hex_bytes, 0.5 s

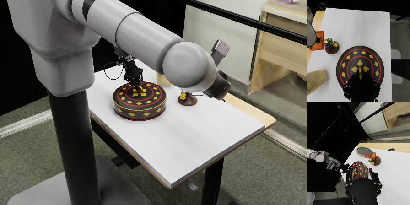R 121 562 1051, -18 37 91, 75 65 -11, 62. L -62 689 1161, 38 85 -36, -69 0 -72, 8. Camera 783, 0 55 83, 100 0 0

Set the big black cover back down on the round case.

8008008008008008001A97FC7FE80D800800800892
